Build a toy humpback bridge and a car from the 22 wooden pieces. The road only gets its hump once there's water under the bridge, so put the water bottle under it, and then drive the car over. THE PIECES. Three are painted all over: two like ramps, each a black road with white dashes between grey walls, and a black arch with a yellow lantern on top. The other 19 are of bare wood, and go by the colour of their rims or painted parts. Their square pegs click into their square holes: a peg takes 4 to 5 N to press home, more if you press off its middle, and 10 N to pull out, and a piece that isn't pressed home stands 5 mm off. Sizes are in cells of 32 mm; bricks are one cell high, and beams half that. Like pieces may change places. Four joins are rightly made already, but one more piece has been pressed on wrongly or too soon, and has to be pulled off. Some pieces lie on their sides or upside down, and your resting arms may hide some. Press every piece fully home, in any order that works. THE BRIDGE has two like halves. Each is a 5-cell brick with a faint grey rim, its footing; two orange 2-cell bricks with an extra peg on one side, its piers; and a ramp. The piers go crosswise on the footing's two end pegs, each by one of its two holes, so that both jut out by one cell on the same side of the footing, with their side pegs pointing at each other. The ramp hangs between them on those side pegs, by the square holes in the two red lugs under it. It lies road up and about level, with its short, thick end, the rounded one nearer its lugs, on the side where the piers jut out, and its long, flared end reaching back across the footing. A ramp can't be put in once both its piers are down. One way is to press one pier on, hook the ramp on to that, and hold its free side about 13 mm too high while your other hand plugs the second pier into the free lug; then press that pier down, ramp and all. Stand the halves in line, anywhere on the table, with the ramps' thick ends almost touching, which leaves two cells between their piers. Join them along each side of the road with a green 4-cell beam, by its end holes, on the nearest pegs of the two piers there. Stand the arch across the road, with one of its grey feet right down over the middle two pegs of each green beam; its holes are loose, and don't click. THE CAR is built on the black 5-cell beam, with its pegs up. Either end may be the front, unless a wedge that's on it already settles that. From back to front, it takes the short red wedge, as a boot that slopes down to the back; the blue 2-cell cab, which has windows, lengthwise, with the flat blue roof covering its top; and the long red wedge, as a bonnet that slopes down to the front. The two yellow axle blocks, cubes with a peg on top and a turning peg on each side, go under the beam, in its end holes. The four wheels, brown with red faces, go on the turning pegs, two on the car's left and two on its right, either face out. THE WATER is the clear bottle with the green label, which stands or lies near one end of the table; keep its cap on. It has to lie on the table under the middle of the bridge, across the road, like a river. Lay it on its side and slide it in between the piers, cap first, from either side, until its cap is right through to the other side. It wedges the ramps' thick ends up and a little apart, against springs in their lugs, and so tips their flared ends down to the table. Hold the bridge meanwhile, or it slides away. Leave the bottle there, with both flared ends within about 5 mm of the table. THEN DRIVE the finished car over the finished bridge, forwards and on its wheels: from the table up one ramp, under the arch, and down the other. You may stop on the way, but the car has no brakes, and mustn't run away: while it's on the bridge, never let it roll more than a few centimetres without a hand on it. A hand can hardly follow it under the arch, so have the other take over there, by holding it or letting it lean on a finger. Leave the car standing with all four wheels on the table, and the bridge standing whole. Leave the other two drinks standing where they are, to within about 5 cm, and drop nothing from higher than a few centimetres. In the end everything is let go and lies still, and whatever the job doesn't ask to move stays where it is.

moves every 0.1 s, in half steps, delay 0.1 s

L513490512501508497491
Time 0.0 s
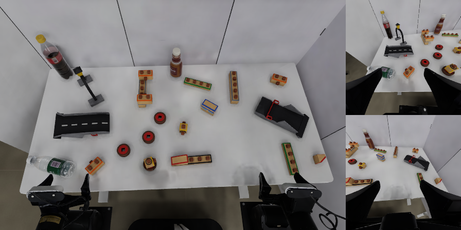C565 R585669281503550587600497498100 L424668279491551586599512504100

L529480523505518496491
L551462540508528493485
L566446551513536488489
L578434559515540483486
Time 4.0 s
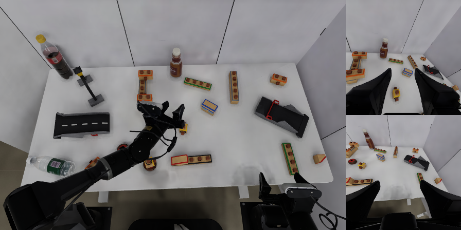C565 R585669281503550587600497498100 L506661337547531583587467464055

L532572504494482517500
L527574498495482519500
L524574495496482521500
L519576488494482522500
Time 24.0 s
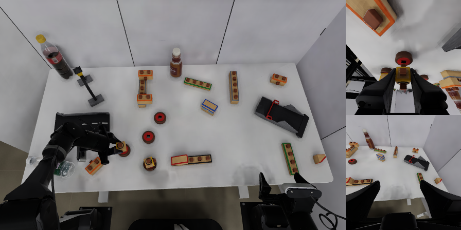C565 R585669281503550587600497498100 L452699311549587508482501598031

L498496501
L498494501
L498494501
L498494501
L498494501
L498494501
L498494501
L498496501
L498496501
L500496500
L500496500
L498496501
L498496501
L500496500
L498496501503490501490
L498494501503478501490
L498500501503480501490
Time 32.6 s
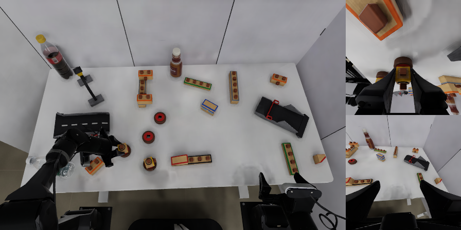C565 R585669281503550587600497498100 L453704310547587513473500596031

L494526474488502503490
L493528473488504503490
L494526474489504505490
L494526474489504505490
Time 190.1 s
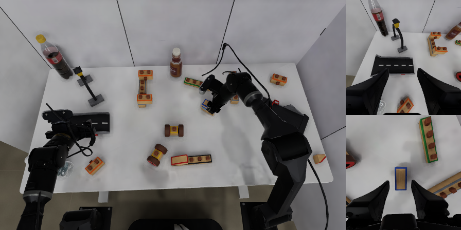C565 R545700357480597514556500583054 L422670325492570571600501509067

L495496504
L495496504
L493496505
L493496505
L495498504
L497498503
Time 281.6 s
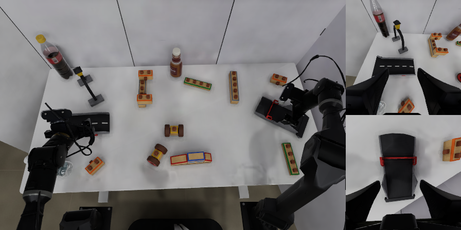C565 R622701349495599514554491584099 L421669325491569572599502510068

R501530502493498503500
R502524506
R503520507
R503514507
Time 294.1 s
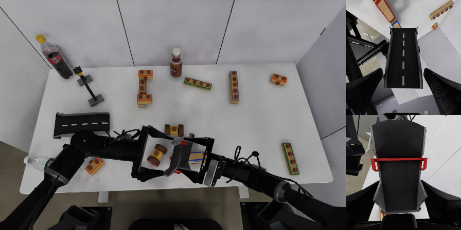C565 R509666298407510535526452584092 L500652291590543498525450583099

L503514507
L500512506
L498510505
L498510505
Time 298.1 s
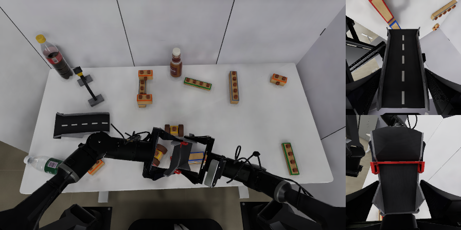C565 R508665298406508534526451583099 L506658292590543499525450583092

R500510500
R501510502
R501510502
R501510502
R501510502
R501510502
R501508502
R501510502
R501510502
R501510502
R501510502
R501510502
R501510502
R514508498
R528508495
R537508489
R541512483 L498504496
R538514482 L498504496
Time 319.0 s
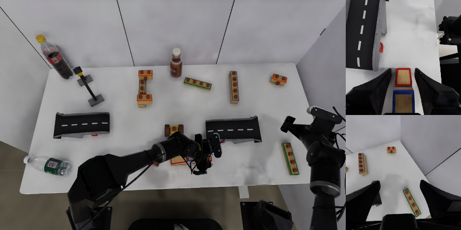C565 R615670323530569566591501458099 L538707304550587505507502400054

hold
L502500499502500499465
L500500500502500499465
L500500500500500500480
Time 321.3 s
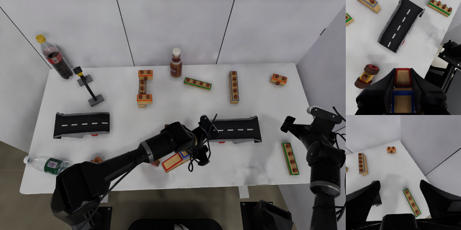C565 R615670323530569566591501458099 L527683308537591518553495415031

L451452529503450501490
L454474530503450503490
L457494533503450503490
L457508533503450503490
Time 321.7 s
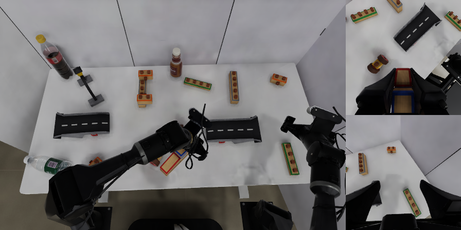C565 R615670323530569566591501458099 L521678312529592527574497432031

L455516531504450505490
L455518531506448504490
L457516533508448503490
L457518533510450503490
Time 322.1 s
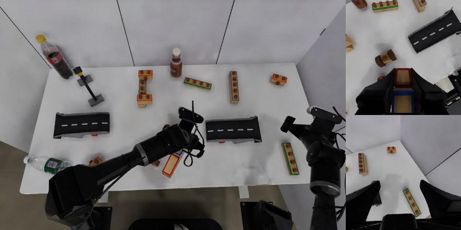C565 R615670323530569566591501458099 L514682316519592535589499455031

L469510524507466501490
L470508523507468501490
L472506522509470501490
L472506522509470501490
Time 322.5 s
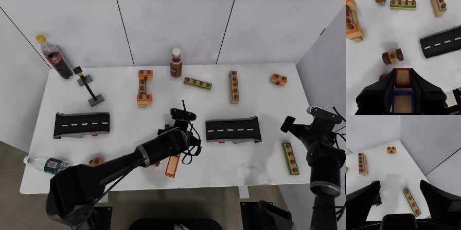C565 R615670323530569566591501458099 L510685319510591541596501474031

L474506521509472501490
L478502520509476501490
L479500517511478500490
L483498516509482501490
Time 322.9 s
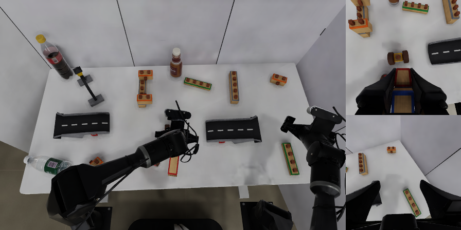C565 R615670323530569566591501458099 L507687321504589545599501488031

L483498516508484499490
L483498516508482499490
L484498515508486499490
L490494513506492500490
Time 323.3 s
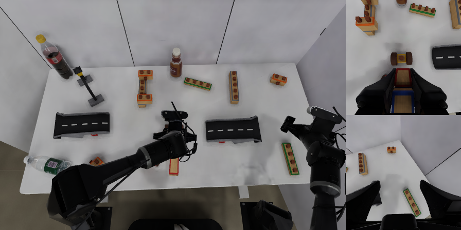C565 R615670323530569566591501458099 L505688322501588547600501496031

L494492511506496500490
L496490510
L496490510
L495490509
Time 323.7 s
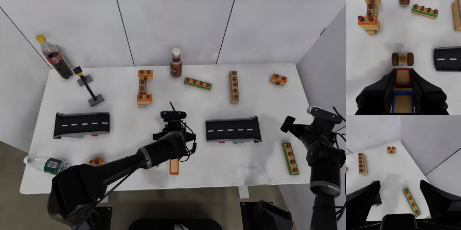C565 R615670323530569566591501458099 L504689322500588548600501498031

L497490508
L497490508
L499490507
L498490505
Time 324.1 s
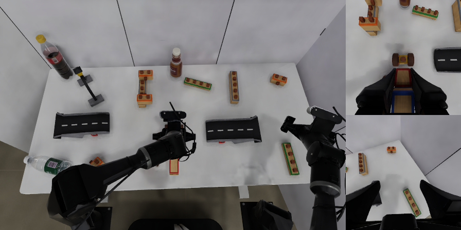C565 R615670323530569566591501458099 L504689323500587549600501499031

L498490505
L498490505
L499490507
L499490507
L498492505
L498492505
L500492504
L500492504
L500492504
L500492504
L500492504
L499492503
L499492503
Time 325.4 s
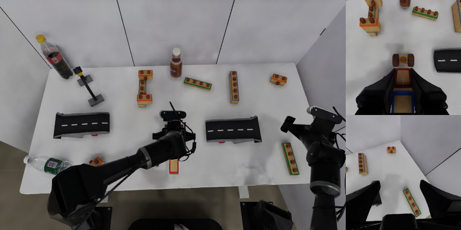C565 R615670323530569566591501458099 L504688323499587549600501499031

L499494503
L499494503
L501494502
L501494502
L499494503
L499494503
L501494502
L501494502
L499494503
L500494517
L499496530
L500496543
L500500548498500501490
L502502532
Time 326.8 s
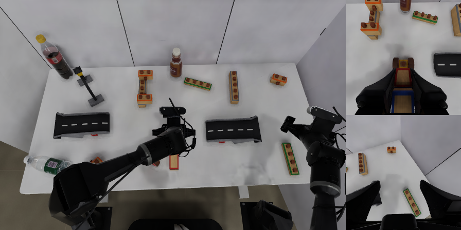C565 R615670323530569566591501458099 L503688327499586550600501499031

L502504527
L503504523
L503504524
L503504518
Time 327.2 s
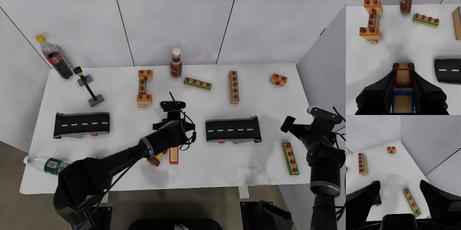C565 R615670323530569566591501458099 L503688332499587550600502499031

L503508512
L502514506
L503512503
L501516502
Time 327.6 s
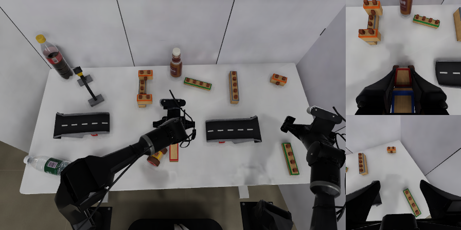C565 R615670323530569566591501458099 L504689334499587550600501499031

L498522501
L498522501
L498516501
L496510502
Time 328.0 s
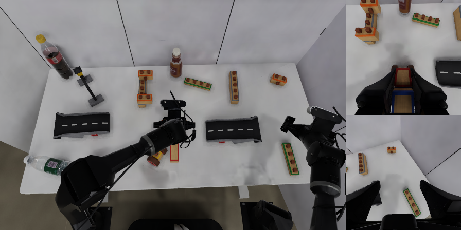C565 R615670323530569566591501458099 L504690334500587550600501499031

L496508502
L496508502
L496508502
L496508502
L496506502
L498504501
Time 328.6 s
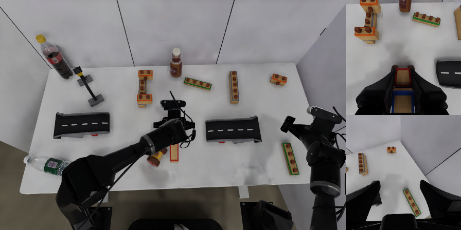C565 R615670323530569566591501458099 L504691334500587549600501499031

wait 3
L500504496
L501506493
L504508494
L505508496
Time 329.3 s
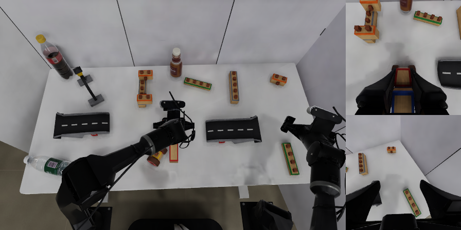C565 R615670323530569566591501458099 L503692334499587549600501500031

L505504496
L505502496
L503500497
L503498497
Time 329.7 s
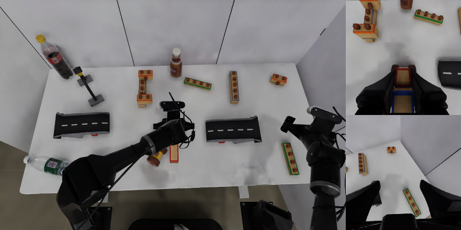C565 R615670323530569566591501458099 L503693334499587549600501500031

L503500497
L504498498
L506498498
L504498498
L504498498
L504498498
L504498498
L504498498
L504498498
L503496497
L503494497
L501494497
L500496500
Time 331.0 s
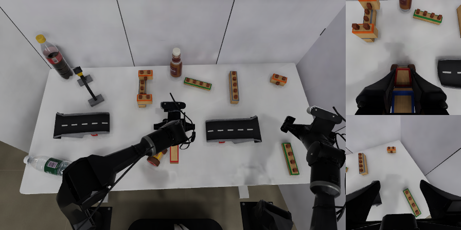C565 R615670323530569566591501458099 L504693333499587549600501499031

L500496500
L500494500
L500494500
L500496500
L498496501
L498496501
L500496500
L498496501
L498496501
L500496500
L500496500
L498496501
L498494501
L496494502
L495492504
L495492504
L495492504
L495492504
L495492504
L497492503
L496492502
L498494501
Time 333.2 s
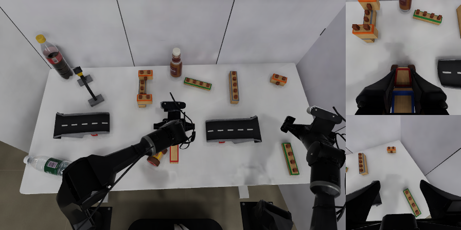C565 R615670323530569566591501458099 L504693334499587549600501499031

L498496501
L497496499
L497496499
L497496499
L497496499
L497496499
L497496499
L500496500
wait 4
L499502498
L499504498
L499506498
L499508498
L499510498
L498512496
L498512496
L498514496
L499516498
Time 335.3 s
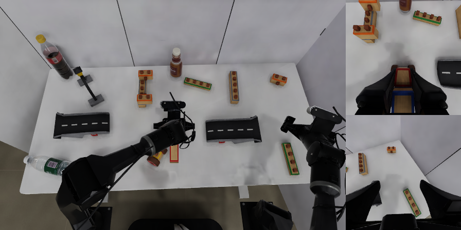C565 R615670323530569566591501458099 L504692334500587549600501499031

L499516498
L500516500
L502518499
L502518499
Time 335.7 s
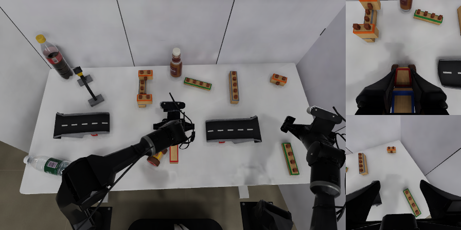C565 R615670323530569566591501458099 L503693333499587549600501500031

L502518499
L501516502
L503516501
L503514501
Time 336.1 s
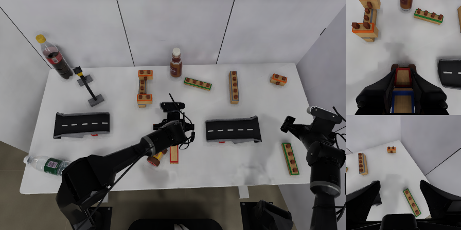C565 R615670323530569566591501458099 L503693333499587549600501500031

L501514502
L500514500
L500514500
L500514500
L503514501
L503514501
L503512501
L500512500
L500510500
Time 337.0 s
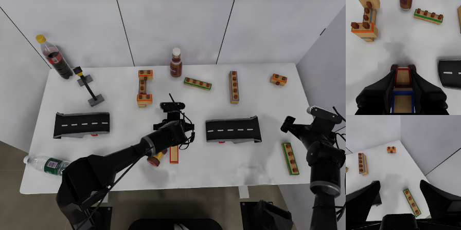C565 R615670323530569566591501458099 L503694333500587549600501500031

L500510500
L500510500
L502510499
L502510499
L500510500
L500510500
L502510499
L500502500
L500494500
L500490500
L500484500
L502478499
L501476497
L500476496
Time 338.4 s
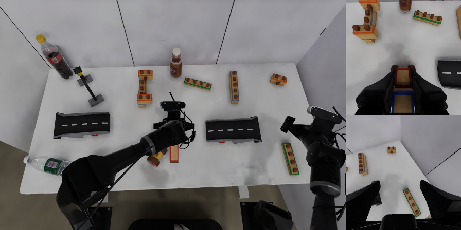C565 R615670323530569566591501458099 L504692334500587549600501499031

L500476496
L500482496
L503488497
L503496497
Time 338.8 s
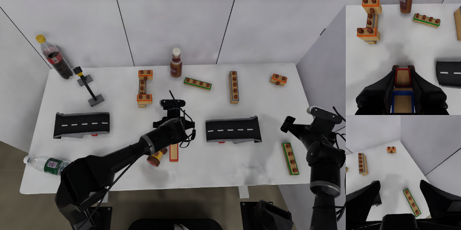C565 R615670323530569566591501458099 L503689334499587549600501499031

L503502497
L505506496
L503508497
L502508495
L502508495
L502508495
L502508495
L503508497
L503506497
L504504498
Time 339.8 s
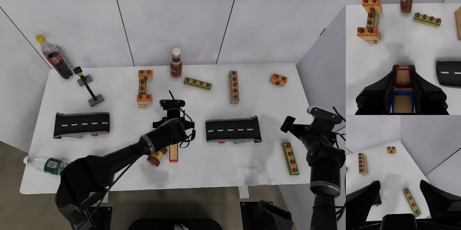C565 R615670323530569566591501458099 L503690334499587549600501500031

L504504498
L504502498
L504502498
L504504498
L504504498
L504502498
L504502498
L504502498
L507506495
L508508493
L506510493
L505510496
L504508498
L504508500
